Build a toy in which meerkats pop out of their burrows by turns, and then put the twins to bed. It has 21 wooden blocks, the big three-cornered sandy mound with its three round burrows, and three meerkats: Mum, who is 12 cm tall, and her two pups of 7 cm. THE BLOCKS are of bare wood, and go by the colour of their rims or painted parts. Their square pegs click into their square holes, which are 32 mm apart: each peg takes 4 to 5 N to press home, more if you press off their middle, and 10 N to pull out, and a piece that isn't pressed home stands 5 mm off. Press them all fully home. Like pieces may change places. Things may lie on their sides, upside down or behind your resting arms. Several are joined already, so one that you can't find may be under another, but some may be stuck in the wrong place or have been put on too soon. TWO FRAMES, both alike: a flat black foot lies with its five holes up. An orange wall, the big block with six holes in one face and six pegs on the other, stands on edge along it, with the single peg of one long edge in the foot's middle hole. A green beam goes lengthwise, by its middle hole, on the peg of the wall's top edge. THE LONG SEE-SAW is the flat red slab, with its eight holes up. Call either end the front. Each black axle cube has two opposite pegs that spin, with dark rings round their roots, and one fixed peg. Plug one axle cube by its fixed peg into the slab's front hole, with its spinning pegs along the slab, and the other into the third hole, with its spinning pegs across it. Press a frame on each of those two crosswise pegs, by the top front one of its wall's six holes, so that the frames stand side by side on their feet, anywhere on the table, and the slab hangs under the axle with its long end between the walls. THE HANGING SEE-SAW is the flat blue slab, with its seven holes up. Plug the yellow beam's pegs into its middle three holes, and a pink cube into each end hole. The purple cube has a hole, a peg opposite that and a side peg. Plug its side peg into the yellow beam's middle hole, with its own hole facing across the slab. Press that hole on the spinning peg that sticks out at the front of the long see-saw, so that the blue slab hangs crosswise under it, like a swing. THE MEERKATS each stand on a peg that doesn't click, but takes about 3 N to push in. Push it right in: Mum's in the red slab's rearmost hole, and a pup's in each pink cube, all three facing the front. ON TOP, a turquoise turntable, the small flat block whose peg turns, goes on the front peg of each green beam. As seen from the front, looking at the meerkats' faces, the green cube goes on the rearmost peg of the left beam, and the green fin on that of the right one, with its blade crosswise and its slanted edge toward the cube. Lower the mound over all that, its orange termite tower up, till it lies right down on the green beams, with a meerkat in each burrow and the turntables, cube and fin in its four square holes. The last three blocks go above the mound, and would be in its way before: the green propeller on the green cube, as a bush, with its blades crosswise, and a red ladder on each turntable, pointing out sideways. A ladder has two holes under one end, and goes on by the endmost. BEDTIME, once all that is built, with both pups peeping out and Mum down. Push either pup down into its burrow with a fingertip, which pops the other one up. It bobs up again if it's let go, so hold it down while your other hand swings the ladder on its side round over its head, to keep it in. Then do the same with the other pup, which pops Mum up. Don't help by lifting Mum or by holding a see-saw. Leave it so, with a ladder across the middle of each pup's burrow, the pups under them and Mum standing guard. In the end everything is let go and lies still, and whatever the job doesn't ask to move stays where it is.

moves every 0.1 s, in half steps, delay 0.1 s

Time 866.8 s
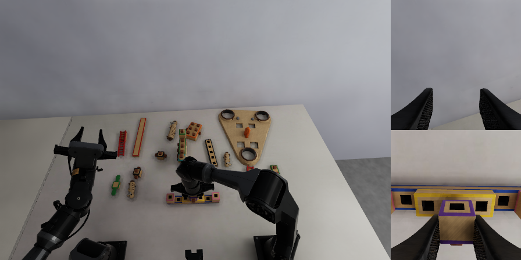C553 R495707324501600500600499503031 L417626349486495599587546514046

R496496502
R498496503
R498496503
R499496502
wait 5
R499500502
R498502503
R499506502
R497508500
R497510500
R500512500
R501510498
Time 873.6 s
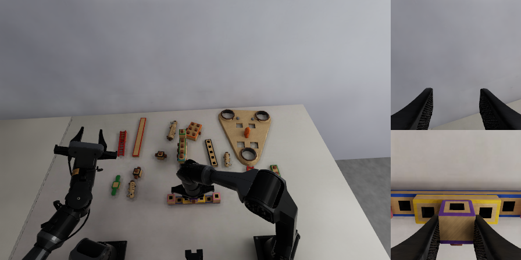C553 R495710324501600501600499503031 L417626349486495599587546514046

hold
hold
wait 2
R500500500498500499520
R500500500498500499520
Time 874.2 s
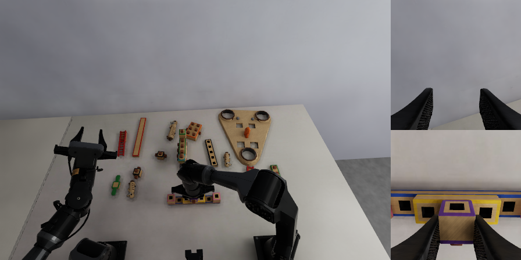C553 R495710324501600501600499504032 L417626349486495599587546514046

R500500500501500498516
R503496500
R501494498
R501494498
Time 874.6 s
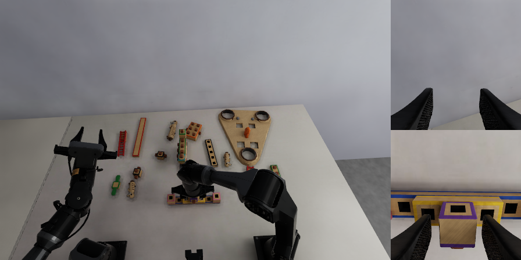C553 R495711324501600501600499504050 L417626349486495599587546514046

R501492498
R501492498
R503492500
R503492500
R501492498
R501492498
R501492498
R502492501
R502492501
R500492500
R501492498
R501492498
R501492498
R500492500
R499476502502500501500
R499462502
R498438503504500505500
R495416504507500507500
R479402505507496517500
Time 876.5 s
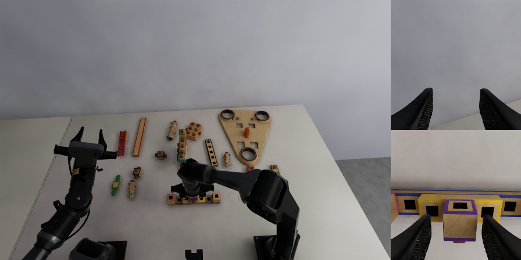C553 R495708324499600502600501504050 L417626349486495599587546514046

R464396506506492526500
R449418503502486536500
R441442497498482540500
R438464500500480544500
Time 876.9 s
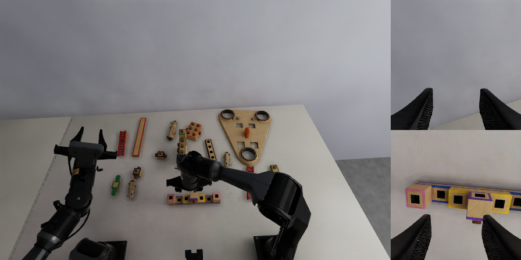C553 R490695326487599505599513508050 L417626349486495599587546514046

R434472507503480547500
R438472517509484549500
R441468527514486549500
R450462543522492548500
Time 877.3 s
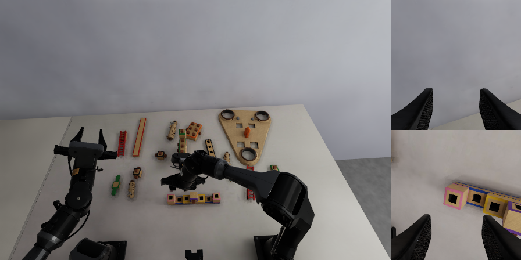C553 R479692326460592502590539519050 L417626349486495599587546514046

R457458553526498546500
R473456569531506542500
R484456580536510538500
R503458588541516529500
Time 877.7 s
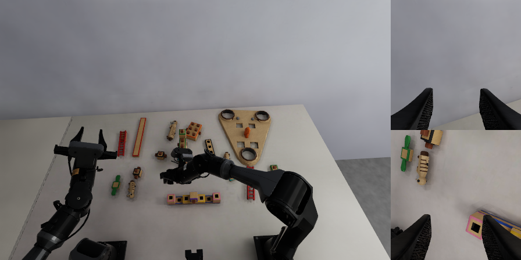C553 R474690333442581511580554525050 L417626349486495599587546514046

R516460590541520522500
R519466570531516515500
R529470565529518508500
R539474565528520503500
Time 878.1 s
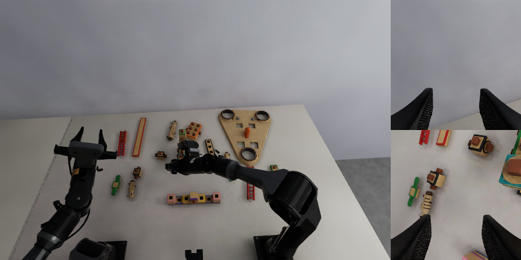C553 R475688346435569532576559529050 L417626349486495599587546514046

R542476562526520501500
R551480559527520497500
R560482558526522494500
R560484553523522492500
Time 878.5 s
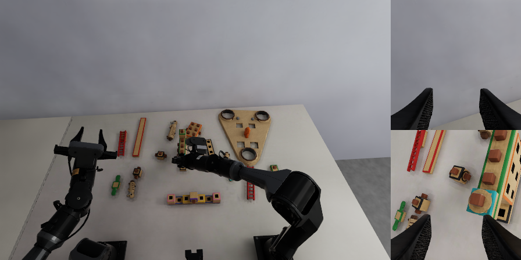C553 R482688356440564547579554527050 L417626349486495599587546514046

R565486549520522490500
R571490546519522487500
R571492541518522486500
R575494536516522482500
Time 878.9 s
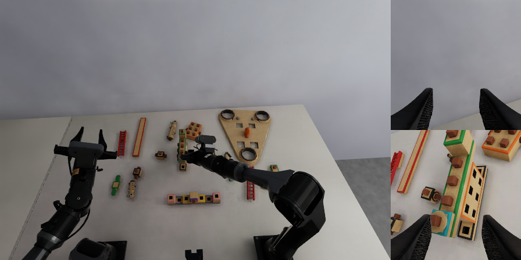C553 R495690364453562562587544522050 L417626349486495599587546514046

R578496532512522479500
R577496526511520478500
R580500518508520479500
R583502515506520477500
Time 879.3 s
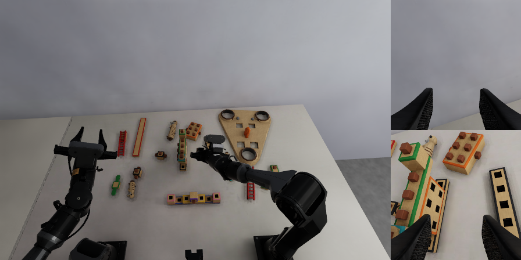C553 R508692369470564571594531512050 L417626349486495599587546514046

R578504512506518477500
R578510504502516477500
R577514499499516474500
R572516495498514476500
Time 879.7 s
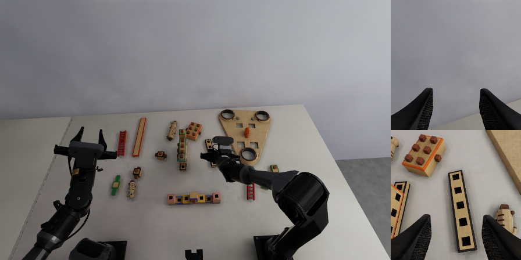C553 R522696370488566574599516502050 L417626349486495599587546514046

R557526489492510480500
R541536488492506484500
R528538488489504487500
R521536488490502490500
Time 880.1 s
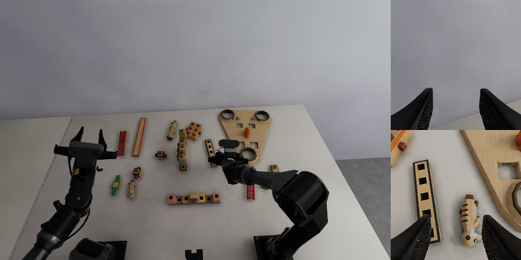C553 R532702368501570571600504495050 L417626349486495599587546514046

R516528492493502493500
R507524500
R503520507
R499514512499500502500
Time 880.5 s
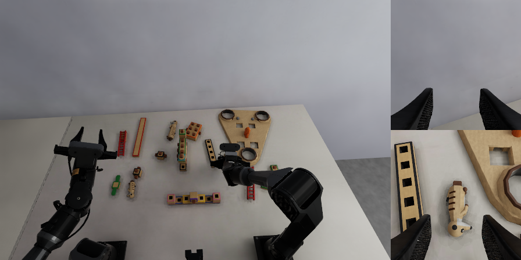C553 R535707366505573568600498494050 L417626349486495599587546514046

R498512513
R495510514
R491510516
R487506515
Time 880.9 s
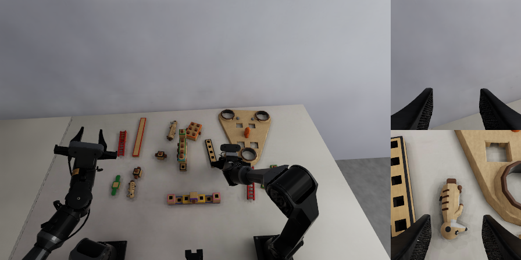C553 R536710367507574567600496493050 L417626349486495599587546514046

R486502512
R483496510501496506500
R484494508501496506500
R484494508501496506500
